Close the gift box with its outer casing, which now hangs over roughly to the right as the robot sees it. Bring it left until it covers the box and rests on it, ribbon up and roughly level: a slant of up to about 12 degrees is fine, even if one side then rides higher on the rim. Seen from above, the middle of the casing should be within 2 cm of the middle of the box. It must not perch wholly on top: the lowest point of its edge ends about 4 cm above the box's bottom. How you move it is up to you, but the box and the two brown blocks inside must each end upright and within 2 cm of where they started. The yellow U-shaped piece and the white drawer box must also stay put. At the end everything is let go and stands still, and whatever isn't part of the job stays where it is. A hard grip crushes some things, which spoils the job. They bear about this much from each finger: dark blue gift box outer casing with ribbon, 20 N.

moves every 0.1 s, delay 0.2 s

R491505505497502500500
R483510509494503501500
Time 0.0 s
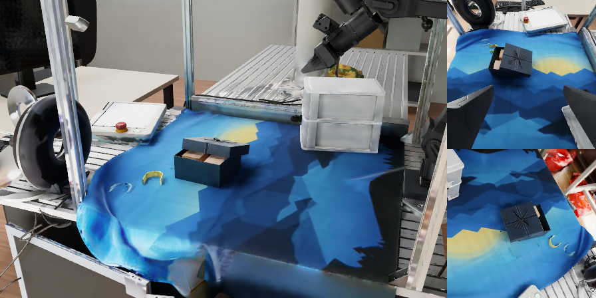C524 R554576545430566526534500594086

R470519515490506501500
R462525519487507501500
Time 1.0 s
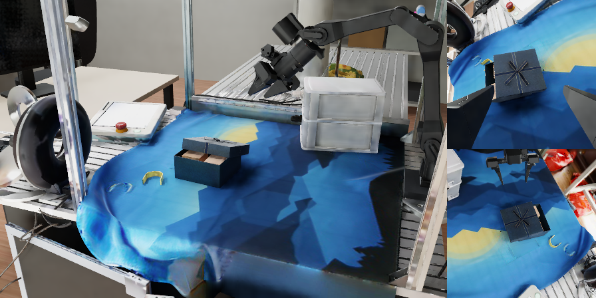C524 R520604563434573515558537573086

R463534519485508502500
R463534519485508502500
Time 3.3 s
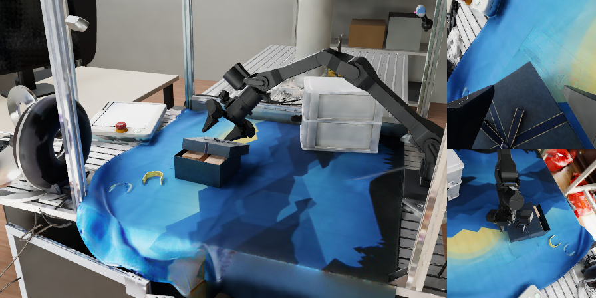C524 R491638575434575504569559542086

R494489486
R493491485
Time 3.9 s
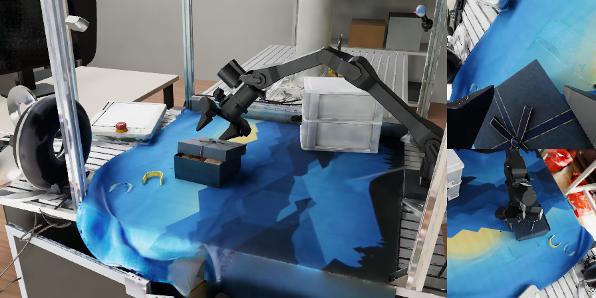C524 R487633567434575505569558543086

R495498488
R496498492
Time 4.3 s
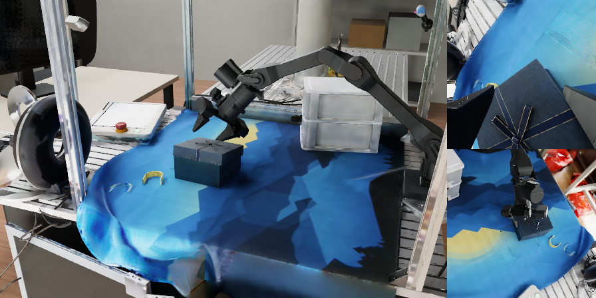C524 R485632562434575505569558543086

hold
hold
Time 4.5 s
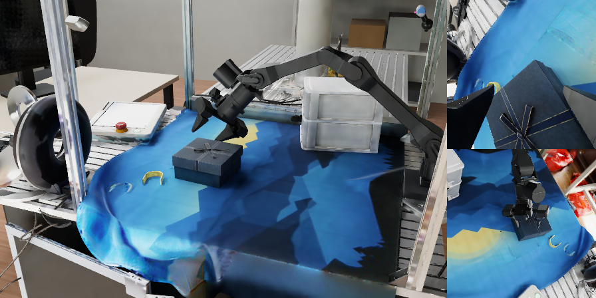C524 R485632562434575505569558543086

hold
R503494503501501501500
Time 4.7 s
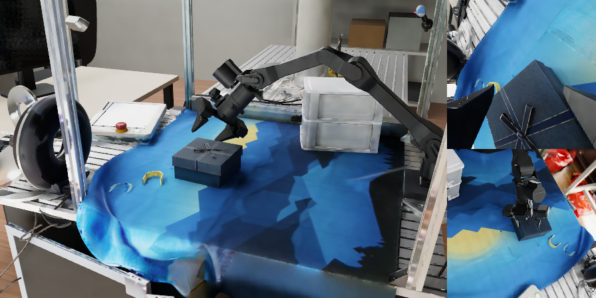C524 R485632562434575505569558543086

R505487507502502501500
R508474509504503502500
R509463510505505504500
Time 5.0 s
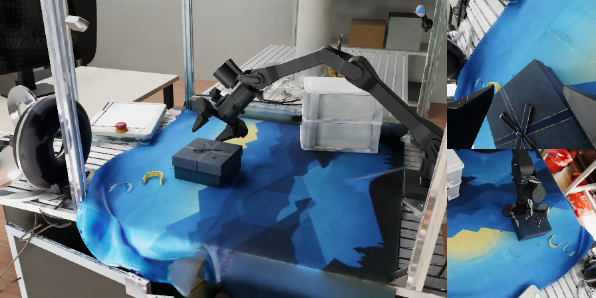C524 R486631562433574506569558543086

R507463505505505504500
R504465500504505503500
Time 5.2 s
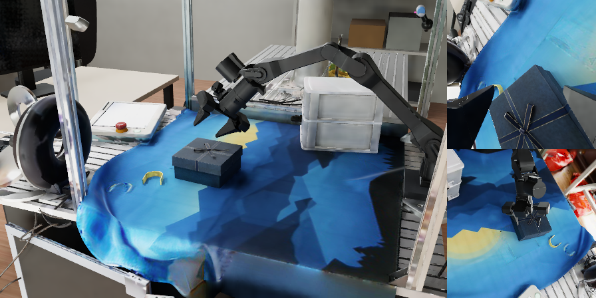C524 R488621565431572512569559543086

R502474499503503502500
R501484498502502501500
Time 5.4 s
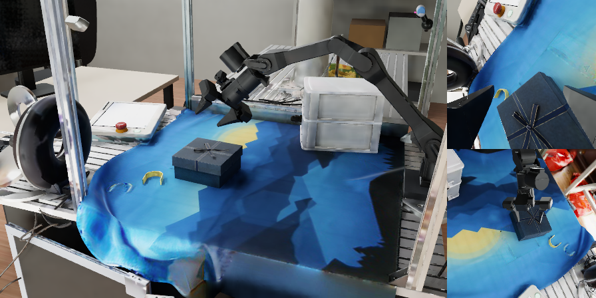C524 R488616565431571515569559543086

R500493499
hold
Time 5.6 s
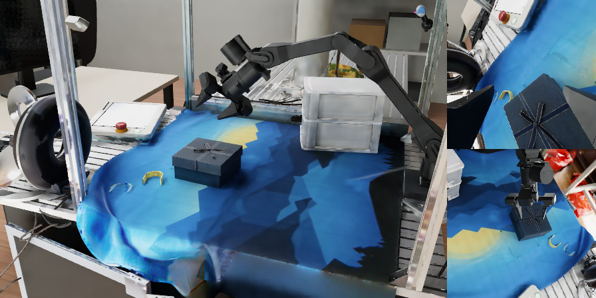C524 R488613564430570517569559542086

hold
hold
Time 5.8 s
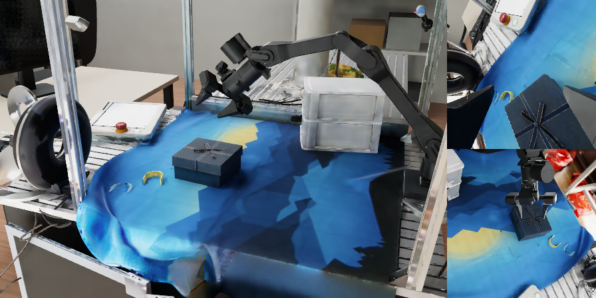C524 R488612564430570518569558543086

hold
hold
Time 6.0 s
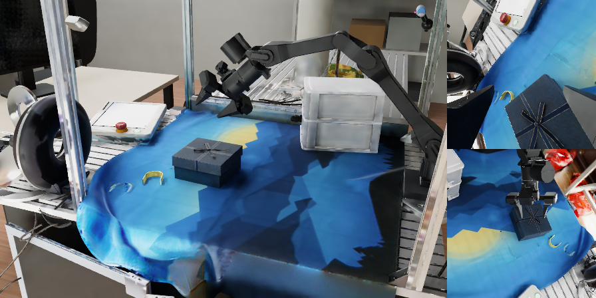C524 R488612564430570518569558543086

hold
hold
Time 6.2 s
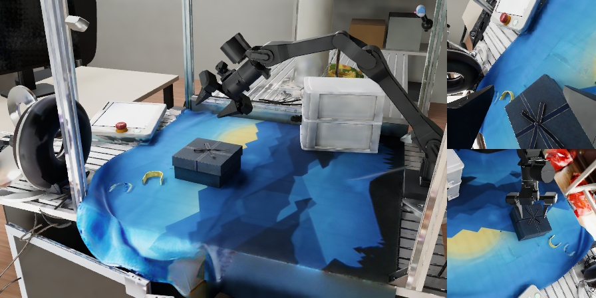C524 R488612564430570518569558543086

hold
hold
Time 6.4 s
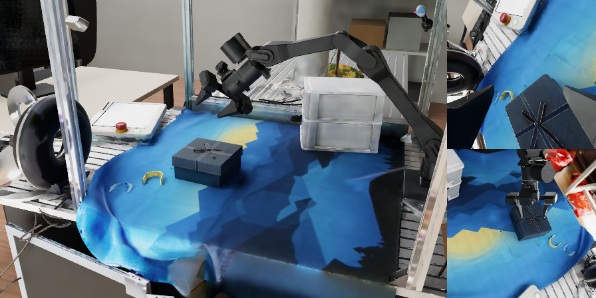C524 R488612564430570518569558542086

hold
hold
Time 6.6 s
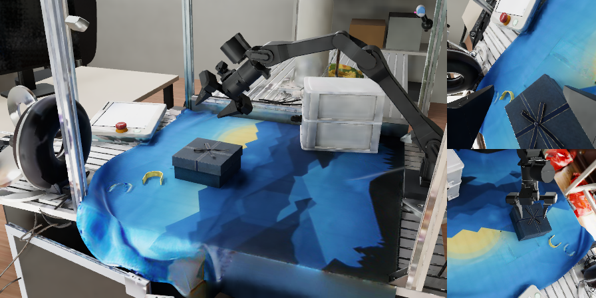C524 R488612564430570518569558542086

hold
hold
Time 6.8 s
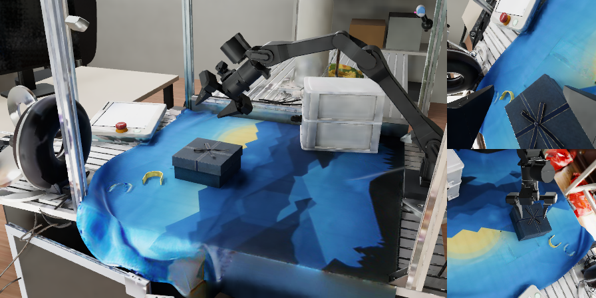C524 R488612564430570518569558542086

hold
hold
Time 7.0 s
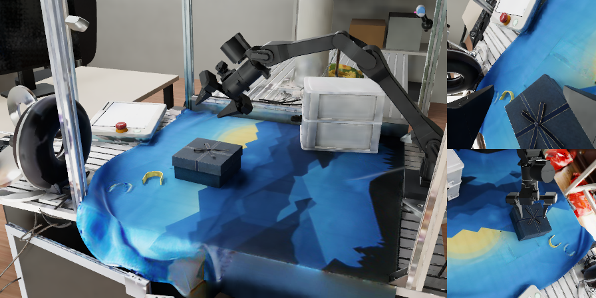C524 R488612564430570518569558542086

done
